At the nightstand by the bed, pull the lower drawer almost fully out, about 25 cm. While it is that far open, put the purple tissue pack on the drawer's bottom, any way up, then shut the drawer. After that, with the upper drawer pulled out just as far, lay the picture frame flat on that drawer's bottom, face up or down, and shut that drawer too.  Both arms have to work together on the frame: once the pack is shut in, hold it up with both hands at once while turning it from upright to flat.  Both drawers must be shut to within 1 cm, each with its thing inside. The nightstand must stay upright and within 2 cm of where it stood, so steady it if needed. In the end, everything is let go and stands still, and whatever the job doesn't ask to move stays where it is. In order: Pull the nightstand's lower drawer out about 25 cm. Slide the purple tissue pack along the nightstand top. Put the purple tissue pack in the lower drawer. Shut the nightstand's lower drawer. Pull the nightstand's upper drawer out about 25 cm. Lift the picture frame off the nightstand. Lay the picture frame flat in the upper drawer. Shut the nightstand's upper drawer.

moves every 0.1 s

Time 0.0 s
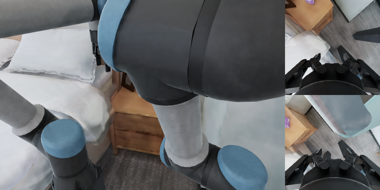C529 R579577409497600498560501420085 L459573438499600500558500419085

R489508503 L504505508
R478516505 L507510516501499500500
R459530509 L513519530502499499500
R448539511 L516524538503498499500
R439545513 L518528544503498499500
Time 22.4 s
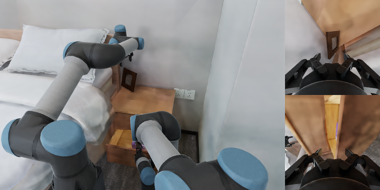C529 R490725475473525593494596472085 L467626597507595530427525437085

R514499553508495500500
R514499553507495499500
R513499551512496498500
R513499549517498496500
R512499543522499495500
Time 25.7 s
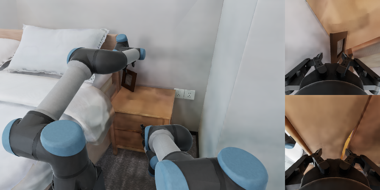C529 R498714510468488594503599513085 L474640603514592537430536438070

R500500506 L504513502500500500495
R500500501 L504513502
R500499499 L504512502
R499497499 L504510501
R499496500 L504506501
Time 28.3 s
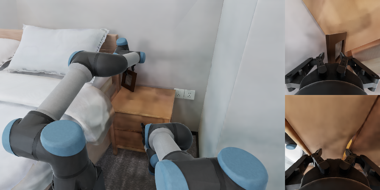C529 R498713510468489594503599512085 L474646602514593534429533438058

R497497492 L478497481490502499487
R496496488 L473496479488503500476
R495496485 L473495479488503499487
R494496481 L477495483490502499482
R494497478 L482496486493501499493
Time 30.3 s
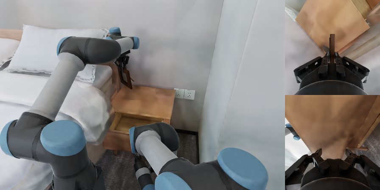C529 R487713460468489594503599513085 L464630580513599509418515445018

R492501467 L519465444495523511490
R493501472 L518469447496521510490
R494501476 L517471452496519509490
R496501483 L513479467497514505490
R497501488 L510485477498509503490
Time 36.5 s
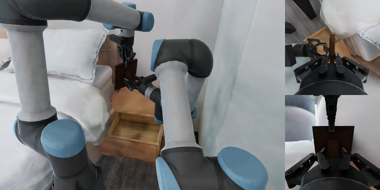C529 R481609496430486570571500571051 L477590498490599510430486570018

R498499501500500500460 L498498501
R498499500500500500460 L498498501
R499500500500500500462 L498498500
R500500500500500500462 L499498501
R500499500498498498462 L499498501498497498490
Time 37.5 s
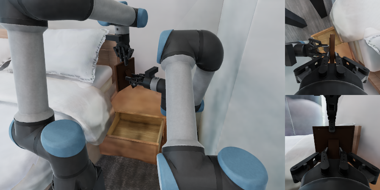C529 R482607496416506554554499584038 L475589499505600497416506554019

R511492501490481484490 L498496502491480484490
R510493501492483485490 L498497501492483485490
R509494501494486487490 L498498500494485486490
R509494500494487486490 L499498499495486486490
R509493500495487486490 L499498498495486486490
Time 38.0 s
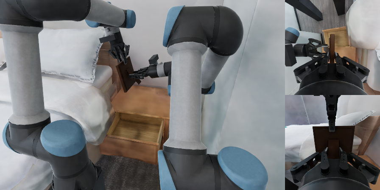C529 R485604496409531529531500595037 L474588499529595491410531529019

R509492500496486485490 L499498496496486486490
R509491500497484484490 L499497494496484483490
R510490500497483482490 L500498493497482482490
R511487499498481478490 L501498490498479478490
R512486499499479475490 L502498487499478476490
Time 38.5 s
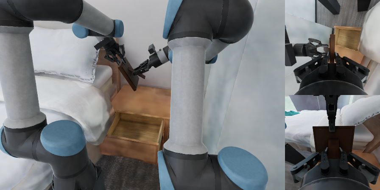C529 R490600496418557503504500600037 L474588496557582498418557503019

R512484497501477473490 L504498484501477473490
R512484497503477473490 L506499482502478473490
R511485495504479475490 L508500481504479475490
R510486495505480477490 L508500482505480476490
R509488494506482479490 L510500483506482478490
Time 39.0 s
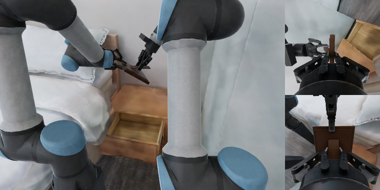C529 R495593495448584485471500596037 L477588488580553526449585485019

R509489494507482479490 L511502483506483479490
R509490492508484480490 L513503483507484480490
R510488491509484480490 L514503484508484481490
R511488490510484480490 L517502483511484481490
R511486489511483480490 L519503483512484480490
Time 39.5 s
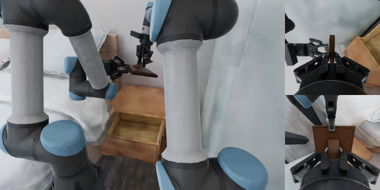C529 R499588492481597489447499585038 L483589480582522553482598488019

R510488489511485482490 L518503486511486483490
R509490490510488485490 L516503489510489486490
R506493492507492490490 L511502493507492491490
R504495493504494494490 L508501495505495494490
R501498495501497498490 L504501498502498497490
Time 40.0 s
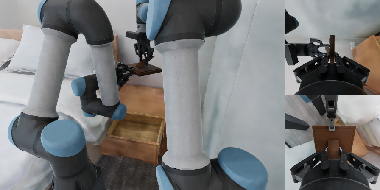C529 R502585490499600500435500576038 L488590476576500565500600500019

R500499496 L502501500
R499500496
R499500497
R499500497
R499499497
R499500497
R499500497
R499500497 L501501501500499500540
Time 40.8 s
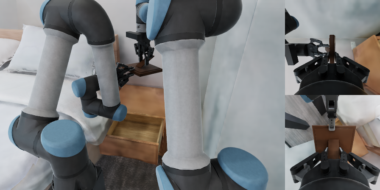C529 R502585490500600500435500576038 L488590476576499565501600500019

R499500497 L500501500500499500540
R499500497 L500501500500500500540
R499499497 L500501500499500500540
R500499498 L482498489499500500529
R500498499 L464496477499499501517
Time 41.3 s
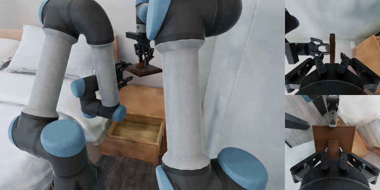C529 R502585489500600499434501575038 L485589474575500566501600500066

R500505499501503500490 L446491484497494503508
R499511499501505500490 L443488501494489505500
R498531496501511500490 L440485516492485506507
R497545495500516500490 L440484518492485506500
R497564492500522500490 L439484518492485506507
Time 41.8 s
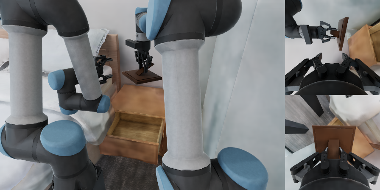C529 R502597487500600500447500585038 L459584476561513578494599489075

R497571492500525500490 L439484518493485506500
R496577491500526500490 L439484519493485506506
R496578491500526501490 L439484520493485506500
R496578491500526501490 L444485518493487505506
R496578491500526501490 L450487515494488504500
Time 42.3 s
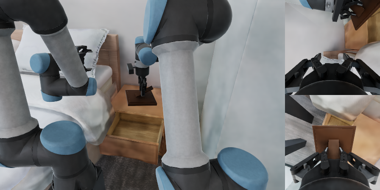C529 R500631483499600500484499599038 L432578484541527587489596475083

R496578491499527500490 L466490510496492503500
R496579491499526500490 L477493507497494502500
R496579492499523500490 L490496503
R497579494500520501490 L495498501
R498579495500512501490
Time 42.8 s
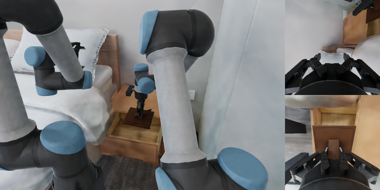C529 R498665480498600500520500598038 L424576486534531589489595471084

R499579496500505500490
R500579498
R500579499
R500572500
R500566501
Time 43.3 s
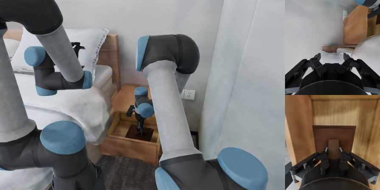C529 R498699479499600500522500598038 L424576486534531589489595471084

R500547501
R500534501
R500517501
R500512501
R500505501
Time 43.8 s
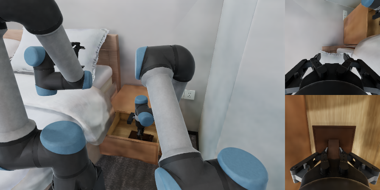C529 R498711479499600500522500598038 L424576486534531589489595471084

R500504501
R500502501
R500502501
R501502500
R501502500
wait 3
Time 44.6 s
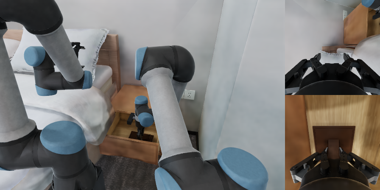C529 R498711479499600500522500598038 L424576486534531589489595471084

R500500500500500500540
R500500500500500500540
R500500500500500500540
R500500500500500500539
R500486500500500500526
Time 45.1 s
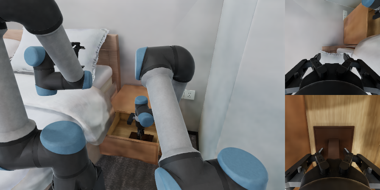C529 R498711479499600500522500598077 L424576486534531589489595471084

R500473500501500500514
R500448500501500499500
R500434500502500499500
R499427496503500498500
R497433492505500498500
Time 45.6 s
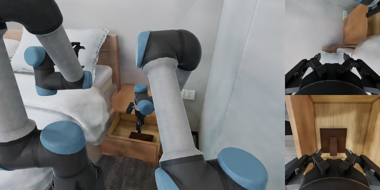C529 R498688478500600503522497597085 L424576486534531589489595471084

R493451477516499499500
R490466465526498500500
R488479452533497501500
R487481451533497501500
R487487453533497501500
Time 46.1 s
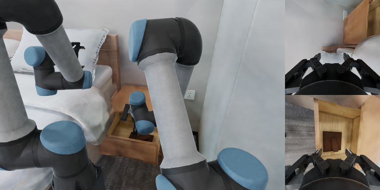C529 R494675461499590543519458588085 L424576486534531589489595471084

R488493456533497501500
R491509468532494501500
R494522476531492501500
R497531489530491500500
R498530495530491500500
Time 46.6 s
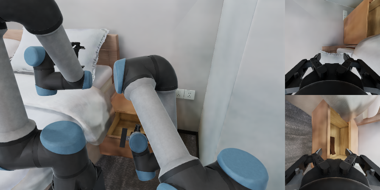C529 R491681450490558581513420558085 L424576486534531589489595471084

R501519508526490500500
R503508517523489501500
R507499531516491500500
R509498539512493500500
R512498547508495500500
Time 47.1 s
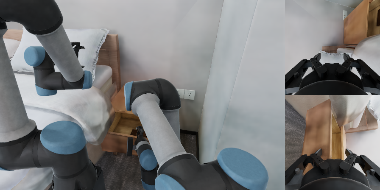C529 R493684461478532592507406534085 L424576486534531589489595471084

R512498550508495500500
R512498551508495500500
R512498552508495499500
R513499551507495500500
R513499551507495499500
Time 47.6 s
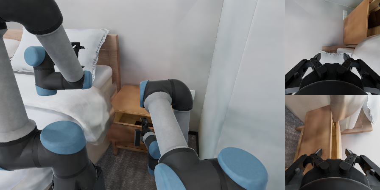C529 R499684484470520593505403523085 L424576486534531589489595471084

R512499549512496498500
R511498547518497496500
R510498542522499495500
R510498537523500494500
R508499529518500496500
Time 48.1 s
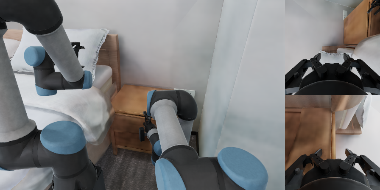C529 R503683503468495595498400494085 L424576486534531589489595471084

R506499524512500497500
R504499515505500499500
R502499510
R500500500
R500500500500500500500
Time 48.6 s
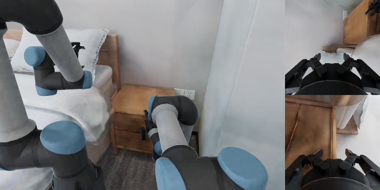C529 R504684508467489594497401487085 L424576486534531589489595471084

R499501489
R499498494
R499497498
R499496502
R499497501
R499497501
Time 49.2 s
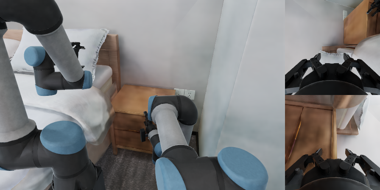C529 R504684505468490594497401488085 L424576486534531589489595471084

R499497501
R499498501
hold
hold
hold
R500497486
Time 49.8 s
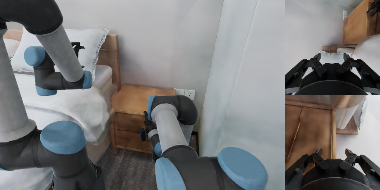C529 R504684505468489594497401488085 L424576486534531589489595471084

R501495473
R501492455
R501490449
R501491457
R500494472
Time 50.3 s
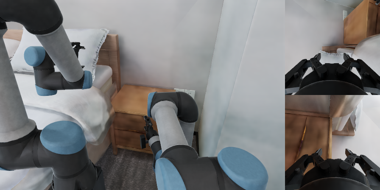C529 R504680487468490594497401488085 L424576486534531589489595471084

R500497488
R500498495
hold
hold
hold
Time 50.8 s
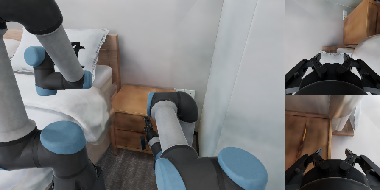C529 R504680485468490594497401488085 L424576486534531589489595471084

hold
hold
hold
hold
hold
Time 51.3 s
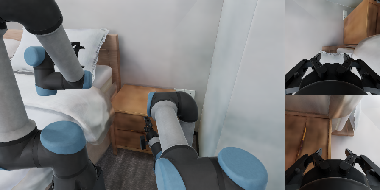C529 R504680485468489594497401488085 L424576486534531589489595471084

hold
hold
hold
hold
hold
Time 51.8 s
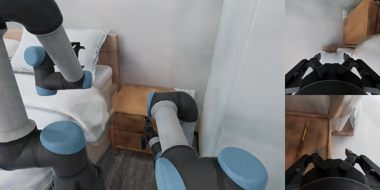C529 R504680485468489594497401488085 L424576486534531589489595471084

done
